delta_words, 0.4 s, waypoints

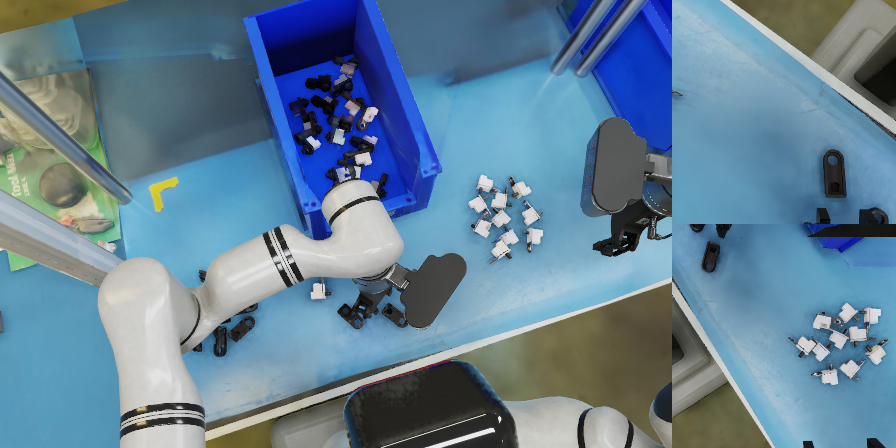R 357 716 199, 0 100 0, 23 0 97, 47. L 66 853 124, 13 99 -10, -59 0 -81, 29. Camera 908, 0 96 27, 100 0 0

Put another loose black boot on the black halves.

R right 0 tipaway 0 close 1 L right 19 down 16 near 14 tipaway 0 open 1
